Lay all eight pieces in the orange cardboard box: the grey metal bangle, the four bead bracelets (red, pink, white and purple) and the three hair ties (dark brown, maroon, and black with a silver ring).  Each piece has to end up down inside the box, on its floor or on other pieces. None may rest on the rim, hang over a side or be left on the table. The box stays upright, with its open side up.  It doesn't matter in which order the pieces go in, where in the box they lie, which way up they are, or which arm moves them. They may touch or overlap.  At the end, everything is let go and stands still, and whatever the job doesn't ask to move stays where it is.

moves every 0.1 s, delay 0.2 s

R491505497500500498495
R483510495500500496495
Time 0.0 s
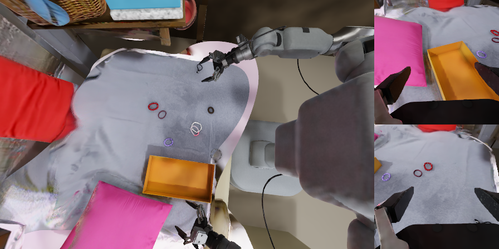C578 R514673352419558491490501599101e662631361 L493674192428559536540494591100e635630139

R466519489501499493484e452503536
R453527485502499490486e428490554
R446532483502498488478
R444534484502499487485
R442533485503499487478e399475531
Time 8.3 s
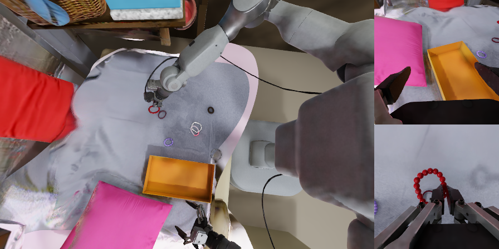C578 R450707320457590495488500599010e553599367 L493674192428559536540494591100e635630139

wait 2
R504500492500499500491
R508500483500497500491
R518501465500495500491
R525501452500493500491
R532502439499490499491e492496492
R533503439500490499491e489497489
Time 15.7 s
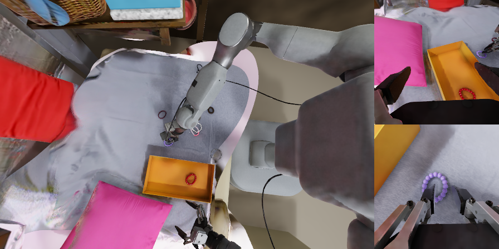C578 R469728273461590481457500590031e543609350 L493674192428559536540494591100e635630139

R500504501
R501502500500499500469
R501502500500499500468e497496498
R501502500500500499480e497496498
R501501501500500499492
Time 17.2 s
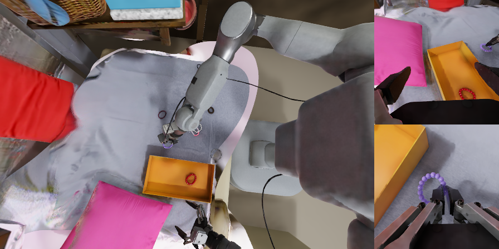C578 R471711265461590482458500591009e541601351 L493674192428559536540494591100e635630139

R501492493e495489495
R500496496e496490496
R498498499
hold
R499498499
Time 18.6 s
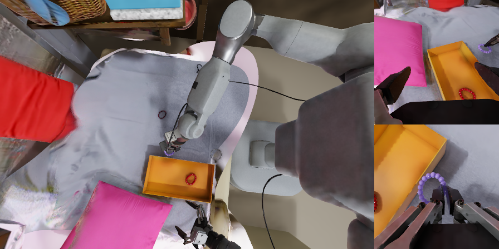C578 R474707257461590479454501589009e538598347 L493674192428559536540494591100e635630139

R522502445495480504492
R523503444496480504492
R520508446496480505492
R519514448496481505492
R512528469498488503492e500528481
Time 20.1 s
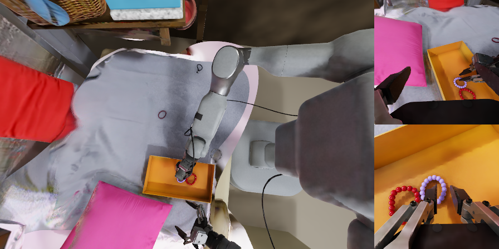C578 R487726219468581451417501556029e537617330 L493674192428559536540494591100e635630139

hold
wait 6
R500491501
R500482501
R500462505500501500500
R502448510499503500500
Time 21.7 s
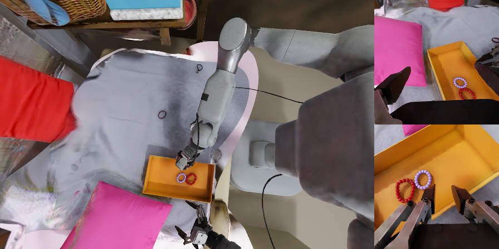C578 R490708240460582459430501571030e545610351 L493674192428559536540494591100e635630139

R521499558500515498500
R522499557500515497500
R520499557499515498500
R519499558499516498500e547501534
R520500560500516497500e549501531
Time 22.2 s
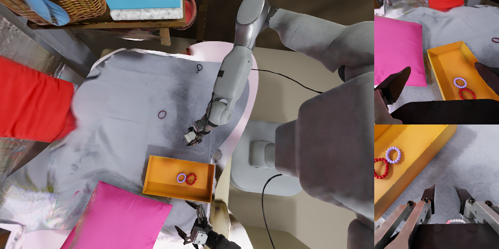C578 R498707272453584472453503588030e563608372 L493674192428559536540494591100e635630139

R520499558499516497500
R518499558499516498500
R517499559500516498500
R517499560500516498500
R517499560500516498500e546490515
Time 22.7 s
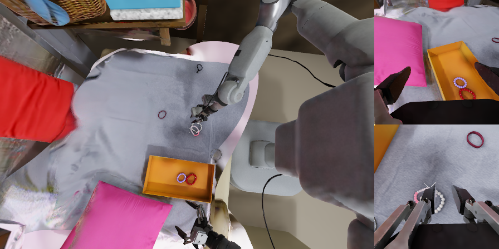C578 R507707305450586487482504598030e586604386 L493674192428559536540494591100e635630139

R517500561500516498500e545490512
R517500560500516498500
R516499560500516498500
R516499560500516499500
R516500562500517499500
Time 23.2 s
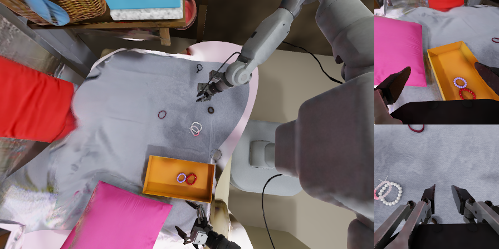C578 R515707337452588502512504599030e607596393 L493674192428559536540494591100e635630139

R517501563500517498500
R515500564500516498500
R514500564501516498496
R514500565501517499500
R511504564501516499500
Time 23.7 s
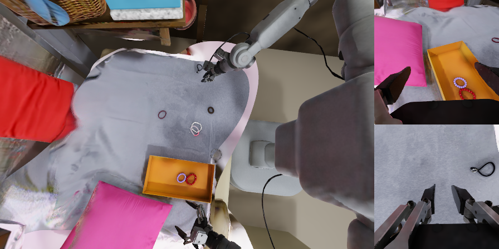C578 R524708370459590516541502591030e619588394 L493674192428559536540494591100e635630139

R509510565501516499500
R501520553501512499500
R497527543501508499500
R495525523500504499500
R497518513e493514499
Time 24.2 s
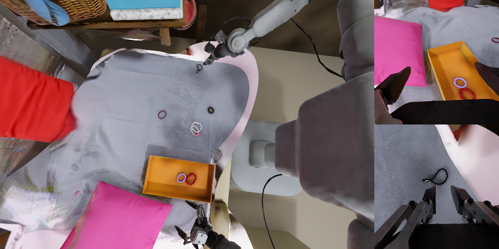C578 R526715397465590526561501579028e622587394 L493674192428559536540494591100e635630139

R497509503e499510499
R499504500
hold
hold
hold
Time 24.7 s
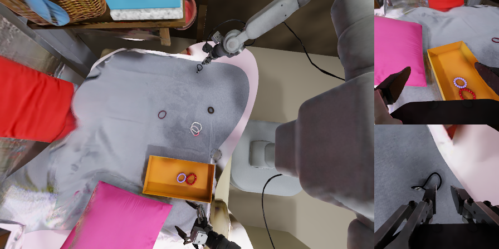C578 R526719400466590527562500578028e618592394 L493674192428559536540494591100e635630139

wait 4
R498507501500498501500
R495514503500495501500
R496522506500496499500
R495525508
R496519506
R499512505
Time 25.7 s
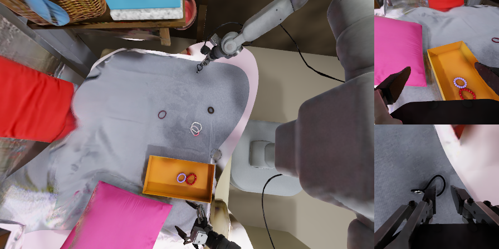C578 R522726401464590524558501582028e616595394 L493674192428559536540494591100e635630139

R500506504
R500505502
R501504501
R502504500
R503504499500499499473
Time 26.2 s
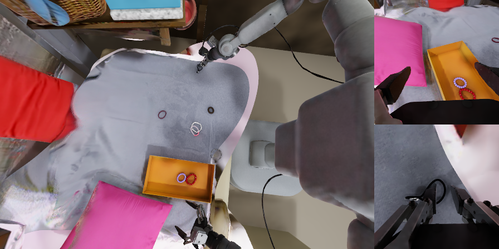C578 R520729403464590525558501581027e613598393 L493674192428559536540494591100e635630139

R503504499500499499473
R503504497499500500484
R503503497499500500495
R503503498499500499495
R503503498499500499495
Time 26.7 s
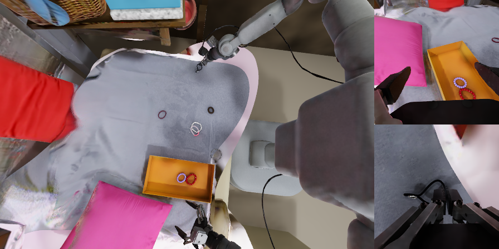C578 R520729403463589525558501582006e613598393 L493674192428559536540494591100e635630139

R503493498
R503484498
R500464493
R497448486
R493452472
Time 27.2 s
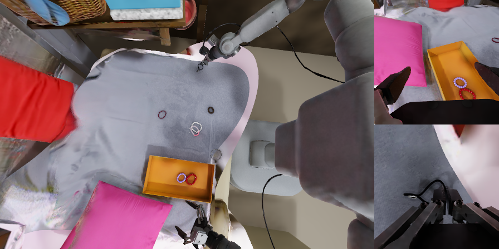C578 R523724402465591525558500581006e615595394 L493674192428559536540494591100e635630139

R492464463
R494478467
R495484480
R498491493
R498496498
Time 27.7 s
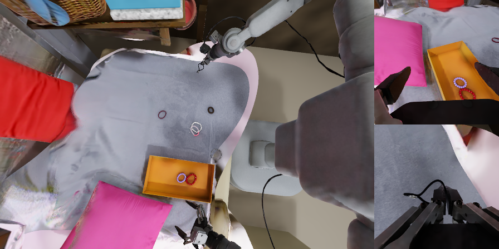C578 R521708389465590524558501582006e620589394 L493674192428559536540494591100e635630139

R499498502
R499498502
R499498502
R499498502
R499498502
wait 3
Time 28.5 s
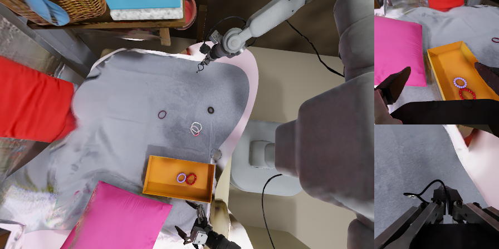C578 R520707389464590524558501582006e620589394 L493674192428559536540494591100e635630139

hold
R499500488501497500495
R498500475501494500495
R497501453499489500495
R497502443499487499495
R497503433499485499495
R496503428499483500495
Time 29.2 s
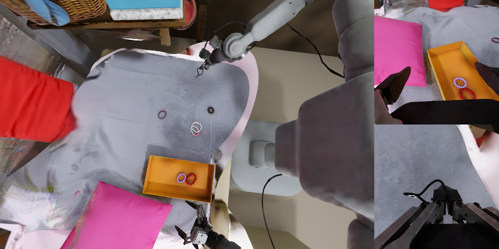C578 R519706375461590521547500588006e617591394 L493674192428559536540494591100e635630139

R498503426499483499495
R498503426499483499495
R496501427499483500495e481531493
R497501428499483499495e480535490
R497501427499483499495
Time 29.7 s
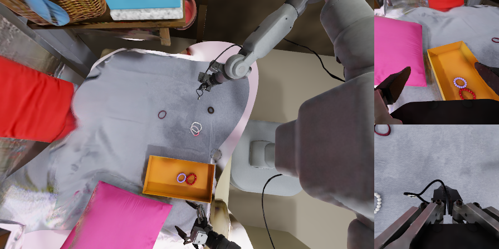C578 R516707339457590509519500598006e607601392 L493674192428559536540494591100e635630139

R496501428499483500495
R496501429499484500495
R496501430500484500495
R495500430500483500495
R495501431500483500495
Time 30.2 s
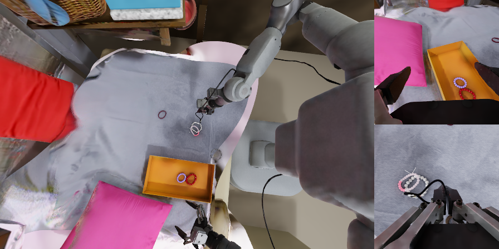C578 R514707303457590495490500599006e593618383 L493674192428559536540494591100e635630139

R494501433500484500495e463525470
R495501432500484500495
R494501433500484500495
R495501433500484500495
R494501434500484500495e454502460
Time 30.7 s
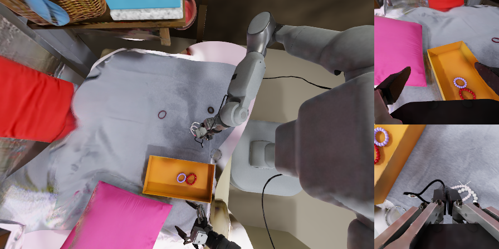C578 R512707267460590482461501592006e573629367 L493674192428559536540494591100e635630139

R494502433500484500495e453496457
R493503436501484501495
R494504435501484500495
R495515448501487500495
R493524461501491501495e475491464
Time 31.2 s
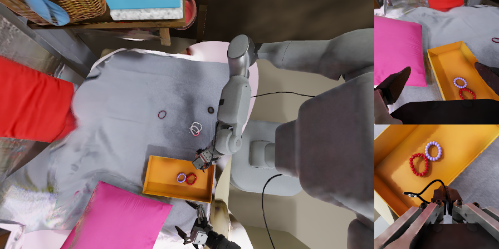C578 R511707232468590471436501576006e554631347 L493674192428559536540494591100e635630139

R498535484502496500495e484492478
R498536498
R500530504
R503521501e492492494
R502510499500499499521e491489495
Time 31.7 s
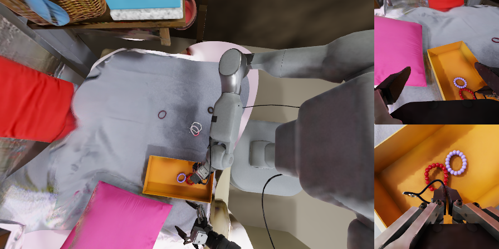C578 R508721223469590470430500571006e546630334 L493674192428559536540494591100e635630139

R500504501501499500521
R500501500500500500517
R501500499500499500505
R502501499
hold
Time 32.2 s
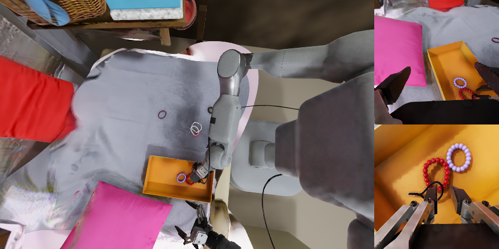C578 R509723222469590469430500571025e544628333 L493674192428559536540494591100e635630139

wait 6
R500491500
R500482500
R496465505e488474509
R493455511500501501500e486464515
R482465530500503502500
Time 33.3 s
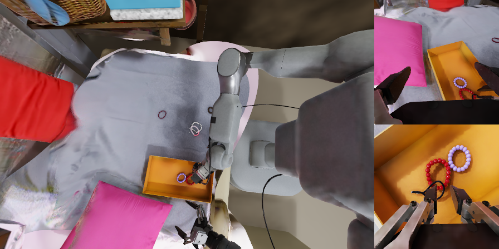C578 R510717223471591469429501571025e544624336 L493674192428559536540494591100e635630139

R480481545499504501500
R476493558500505500500e509470541
R476496557500505500500e509468537
R474498560501505501500
R474499560501505501500
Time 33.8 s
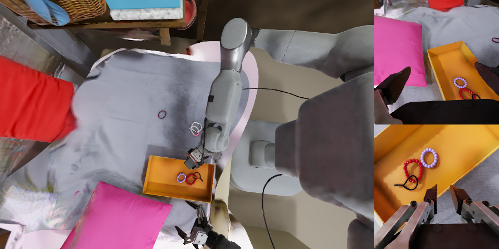C578 R499707245468590471434501575025e545610351 L493674192428559536540494591100e635630139

R475499560500505500500
R474499561500505500500e515474526
R473500562501506500500e513473522
R472498562501506501500
R472499562501506501500
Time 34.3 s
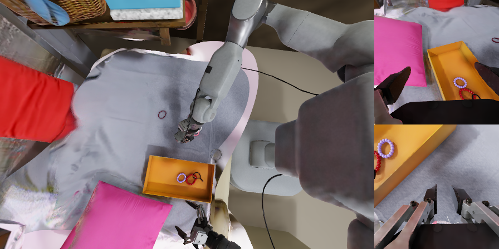C578 R487707275466590474440501580025e553599366 L493674192428559536540494591100e635630139

R472500563501506501500
R470505560500506500500
R469510560500506500500e503491504
R470520544501505501500e493498494
R472528531502503501500
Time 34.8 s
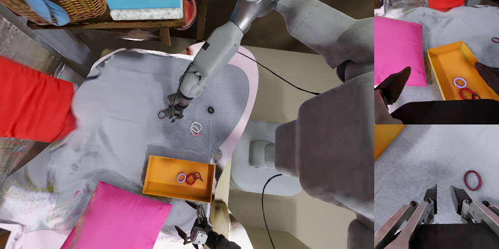C578 R473709303464590476448502585025e557595372 L493674192428559536540494591100e635630139

R484525511
R491519506
R496509501
R499503500
hold
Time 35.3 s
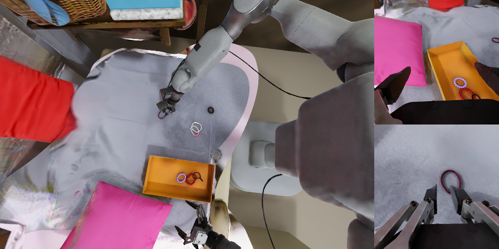C578 R465719310463590478450500586025e554597368 L493674192428559536540494591100e635630139

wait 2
R497507498
R495514496500501500500
R493521493
R491524493
R493518496
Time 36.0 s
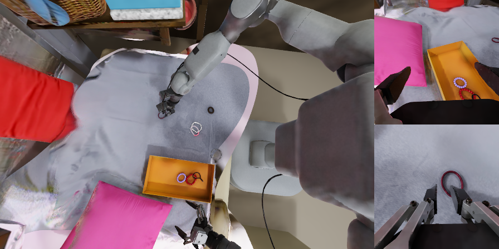C578 R463724309462590479450500587025e552600365 L493674192428559536540494591100e635630139

R495511499
R496505500
R498504499
R500503499
R501503499e496496496
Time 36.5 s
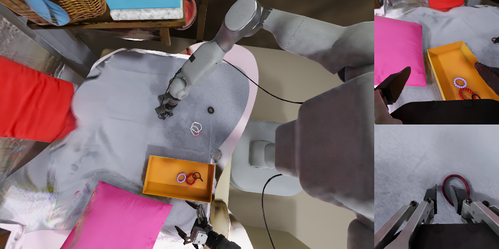C578 R460729308462590478451500587025e549604361 L493674192428559536540494591100e635630139

R501503499500501500475e496496496
R503503500500500499475
R503503500500500499485
R503502500500500499494
R502502499500500499494
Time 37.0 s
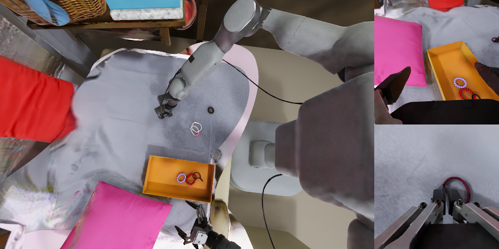C578 R460730308462590478451500587007e548603360 L493674192428559536540494591100e635630139

R502502500500500500494
R502492500
R502483500
R501462493
R500445487
R505448472
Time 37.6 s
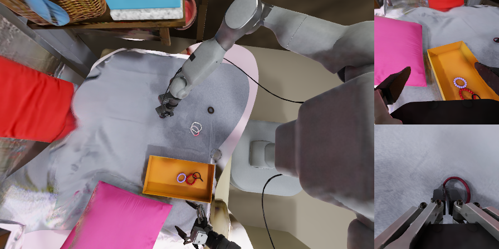C578 R463725308463591480452500588007e549600362 L493674192428559536540494591100e635630139

R510460464
R512476469
R506483480
R499490493e496488497
R497493497e495489496
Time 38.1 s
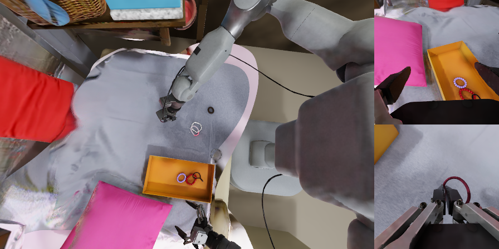C578 R468709296463590479451500587007e551592366 L493674192428559536540494591100e635630139

R496495501
R497496500
R497496498
R497496498
R497497499
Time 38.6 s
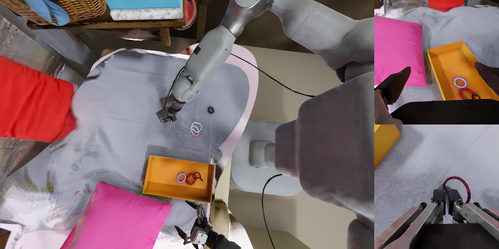C578 R468707296462590479451500587007e550589365 L493674192428559536540494591100e635630139

R498498499
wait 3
R504499491
R509499481
R519498460
R528498446e486504484
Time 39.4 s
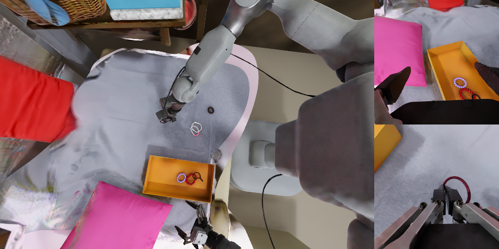C578 R468706292462590479452500588007e548589364 L493674192428559536540494591100e635630139

R534498435e483506478
R534498436
R534498436
R534498435
R534498435
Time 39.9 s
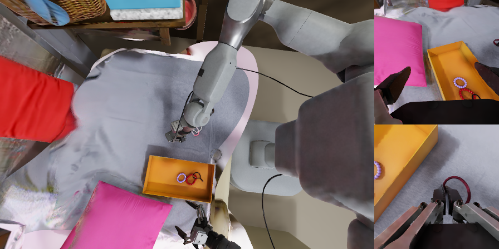C578 R482705263461590479452500588006e542594353 L493674192428559536540494591100e635630139

R533497436e487528465
R532499438e491534463
R532502439
R524519455
R513535473e507541476
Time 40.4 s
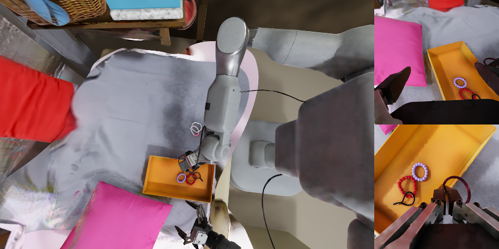C578 R499704231462590479451500587006e536606337 L493674192428559536540494591100e635630139

R505544494e513543489
R504542500
R501529502
R501520502e510520499
R500510500501500499521e508516501
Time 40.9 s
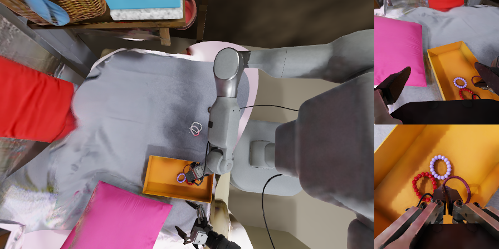C578 R502720225462590478451501587006e538619327 L493674192428559536540494591100e635630139

R501505501500501498521
R499500501500501500516
R501501501500500500505
R501501501
R501501501
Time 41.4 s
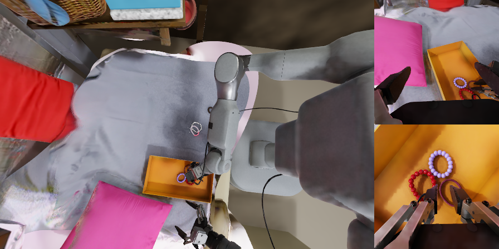C578 R502723224462590478451501587025e540623327 L493674192428559536540494591100e635630139

R501501501
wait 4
R500490500
R500480500
R501464507500502500500
R504455514e503491522
R512467532500505499500e513498536
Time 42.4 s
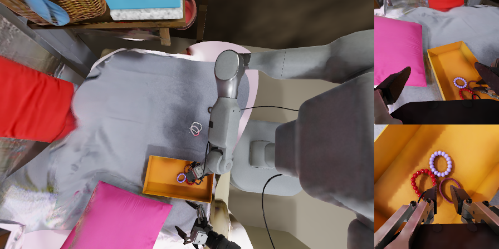C578 R503716227463591480452501588026e541622332 L493674192428559536540494591100e635630139

R522483548499509498500
R529496558500510497500
R530498558500509496500
R530500559500509496500e537502548
R529500560501510497500e542502547
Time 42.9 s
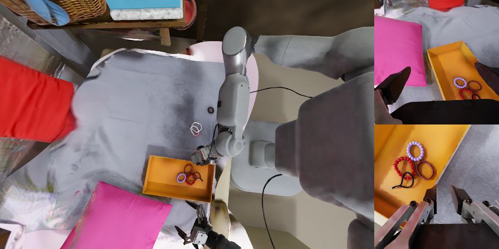C578 R512707251464592485466502594026e550619352 L493674192428559536540494591100e635630139

R529499558500510497500
R528498558500510497500
R527498560501510497500
R528499559500510497500e554485538
R528499560500510497500e559483535
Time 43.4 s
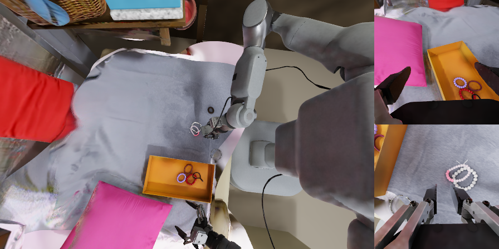C578 R525707284467594494484501599026e572614376 L493674192428559536540494591100e635630139

R528500560501510496500
R526503559501510497500
R524507560500510497500
R518520550500508497500
R509530540501507498500e522498503
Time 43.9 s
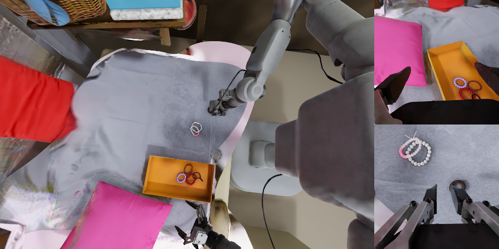C578 R538708315471596499502501600026e597604390 L493674192428559536540494591100e635630139

R503528523501504498500e508508499
R498521511
R496510502
R499503502
hold
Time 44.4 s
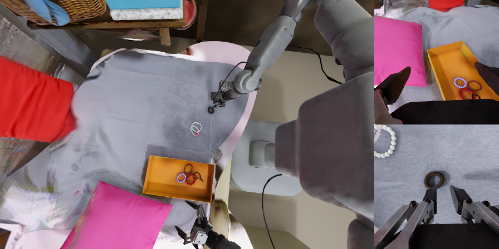C578 R540719326474596501507501600026e605603392 L493674192428559536540494591100e635630139

hold
R497507500501504501500
R495513500501508501500
R496521499500506499500
R495526502500504499500
R495521503
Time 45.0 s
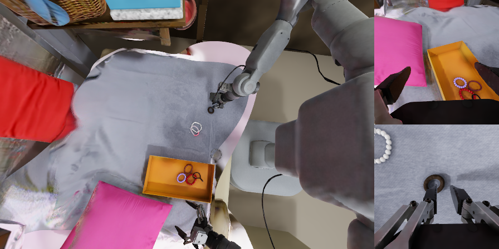C578 R538723325473596504514500599026e602606390 L493674192428559536540494591100e635630139

R498514502
R498507501
R500504501
R500502501500500500474
R500502501500500500474
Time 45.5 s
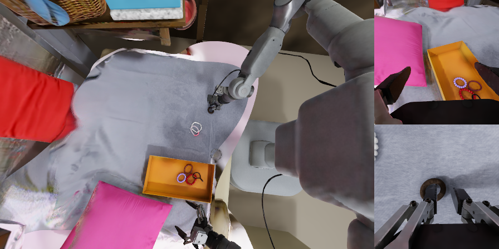C578 R536729325473596504516500599026e599610389 L493674192428559536540494591100e635630139

R501502500500500500485
R500501500500500500494
R500501500500500500494
R500500500500500500494
R500491500
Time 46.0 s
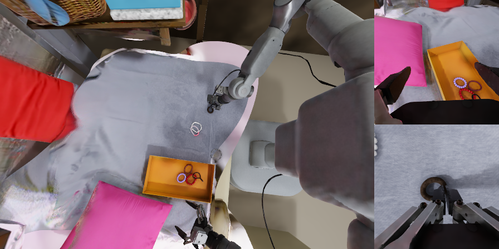C578 R536730326473596504516500599007e600609389 L493674192428559536540494591100e635630139

R500482500
R496463494
R491448487
R482452474e495503498
R478463467e484515492
R485477472
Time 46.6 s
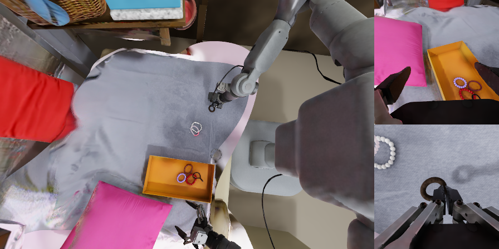C578 R535713322474596505517499599007e600607390 L493674192428559536540494591100e635630139

R490485482
R494492493
R496495497
R498497501
R498497501
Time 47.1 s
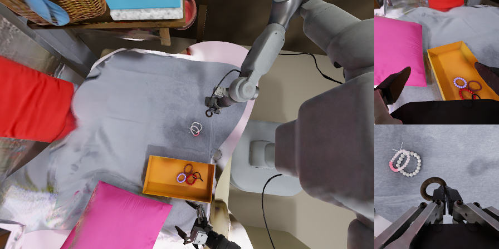C578 R531708313473596504516500599007e594611387 L493674192428559536540494591100e635630139

R498498501
R499498501
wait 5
R495500492500498500495
R491500484500496501495
R482500466499492502495
R476501455500488502495
R471501447500487503495
